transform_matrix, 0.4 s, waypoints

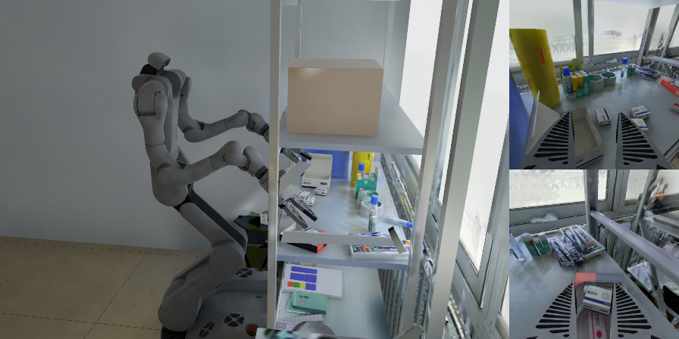R 373 -370 78, 71 -39 -58, -48 -88 -1, 63. L 359 164 137, 76 -51 -41, -56 -83 0, 78. Base. Camera 307 -1879 828, -8 94 -34, 100 9 0
right matrix: 0.511 -0.479 0.714 0.373 -0.284 -0.878 -0.386 -0.370 0.811 -0.006 -0.584 0.078; gripper: 0.063
left matrix: 0.340 -0.558 0.757 0.359 -0.231 -0.830 -0.508 0.164 0.912 -0.002 -0.411 0.137; gripper: 0.078
base: 0.000 0.000 0.000

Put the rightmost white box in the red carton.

right matrix: 0.573 -0.077 0.816 0.371 -0.057 -0.997 -0.054 -0.308 0.817 -0.016 -0.576 0.077; gripper: 0.064
left matrix: 0.340 -0.558 0.757 0.359 -0.232 -0.830 -0.507 0.163 0.911 -0.003 -0.411 0.137; gripper: 0.080
